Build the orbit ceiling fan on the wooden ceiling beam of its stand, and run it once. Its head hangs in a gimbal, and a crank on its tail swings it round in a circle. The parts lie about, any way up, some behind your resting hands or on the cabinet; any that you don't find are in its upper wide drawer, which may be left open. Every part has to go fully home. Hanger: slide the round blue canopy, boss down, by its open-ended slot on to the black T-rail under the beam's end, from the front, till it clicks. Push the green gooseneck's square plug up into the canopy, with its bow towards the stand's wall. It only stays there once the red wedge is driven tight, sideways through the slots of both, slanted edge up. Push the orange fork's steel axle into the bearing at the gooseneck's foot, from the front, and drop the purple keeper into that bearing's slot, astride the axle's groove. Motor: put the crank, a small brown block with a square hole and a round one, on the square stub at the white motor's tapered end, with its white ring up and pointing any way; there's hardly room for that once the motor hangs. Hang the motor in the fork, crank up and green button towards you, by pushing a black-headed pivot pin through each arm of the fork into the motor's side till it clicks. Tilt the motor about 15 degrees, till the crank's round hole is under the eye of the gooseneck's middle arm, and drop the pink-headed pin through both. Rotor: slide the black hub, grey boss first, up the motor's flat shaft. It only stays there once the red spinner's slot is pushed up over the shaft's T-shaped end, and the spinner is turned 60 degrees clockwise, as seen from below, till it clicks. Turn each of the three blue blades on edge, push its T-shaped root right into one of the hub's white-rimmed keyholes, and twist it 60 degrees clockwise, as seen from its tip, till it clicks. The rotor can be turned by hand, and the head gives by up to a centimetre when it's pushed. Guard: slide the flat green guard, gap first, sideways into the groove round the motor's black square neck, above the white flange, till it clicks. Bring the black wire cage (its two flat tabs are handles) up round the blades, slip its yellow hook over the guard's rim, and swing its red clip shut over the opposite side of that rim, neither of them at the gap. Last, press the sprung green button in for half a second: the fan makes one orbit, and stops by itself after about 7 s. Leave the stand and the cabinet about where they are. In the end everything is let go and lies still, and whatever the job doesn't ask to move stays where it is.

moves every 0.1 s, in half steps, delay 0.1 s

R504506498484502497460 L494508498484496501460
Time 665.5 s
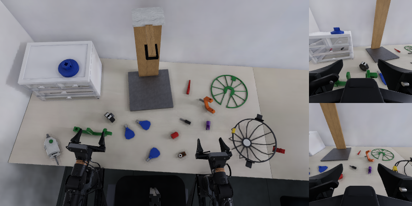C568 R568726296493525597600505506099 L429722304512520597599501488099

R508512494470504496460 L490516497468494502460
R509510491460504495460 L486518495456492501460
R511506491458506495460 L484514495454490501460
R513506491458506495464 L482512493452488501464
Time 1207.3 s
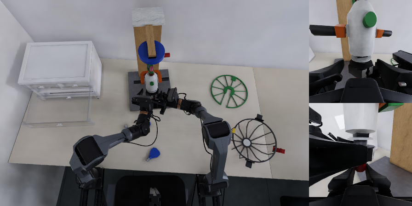C568 R498734352405513528531525592028 L499720356522524595597487481092

L509522491492506504500
L509520491494504504500
L509520491494504504500
L507520492494504502500
L508518494494504504500
L508518494494504504500
L508518494494504504500
L508518494494504502500
L510518493494504502500
L510518493494504502500
L508518494494504504500
L508518494494504504500
L510518493494506502460
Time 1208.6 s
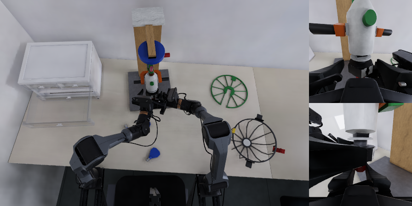C568 R498734352405513528531525592028 L499720356522525594597487481092

L510518493494506502460
L508518494494504502460
L508518494494504504460
L508518494494504504460
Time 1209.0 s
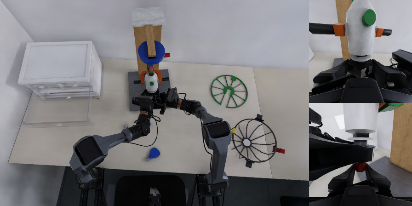C568 R498734352405513528531525592028 L499720356522525594597487481062

L508518494494504504460
L508518494494504502490
L508518494494504502490
L508518494494504502490
L508518494494504504490
L508518494494504504490
L508518494494504504490
L508518494494504502490
L508518494494504502490
L508518494494504502490
L508518494494504504490
L508518494494504504490
L508516494494504502490
L508516494494504502490
L504514498498512500490
L500512500502518496490
L500512500502522494490
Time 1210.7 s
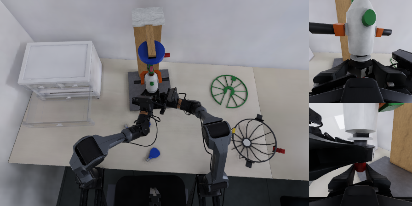C568 R498734352405514529531524592028 L499720356525524594596486478062

L500510500502528494490
L500510498500532494490
R498498498 L500510496500534492490
R498498496 L500510496500534494490
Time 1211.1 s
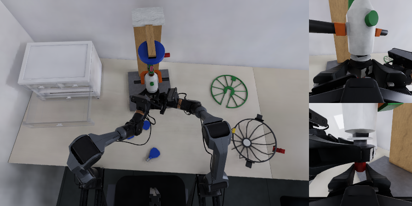C568 R498734352405514529532524592028 L500720356539520590592483464062

R498498496 L500510496500534494490
R498498496 L500510494500536494490
R498498496 L498510494500536494490
R498498496 L498508494500536494490
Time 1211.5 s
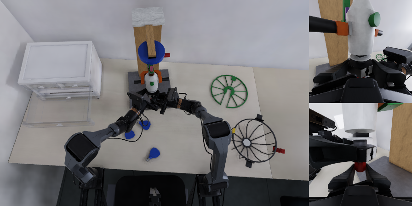C568 R498734352405514529532524592028 L500720356557516581582479447062

R498498496 L498508494500534494490
L500508494502534494490
L500508494502534494490
L500508496501536492490
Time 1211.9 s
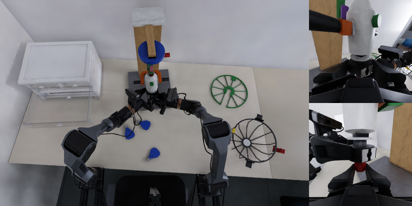C568 R498734352405514529531524592028 L500720356573512567567475430062

L500508496502536494490
L500508496502534494490
L500508498502524496490
L500506498500514498490
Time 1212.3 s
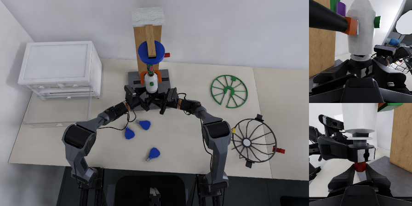C568 R498734352405514529532524592028 L500720356584507553553473420062

R500496496 L498506496
R500498496 L498506496
R500498496 L498506498
R500498496 L500506498
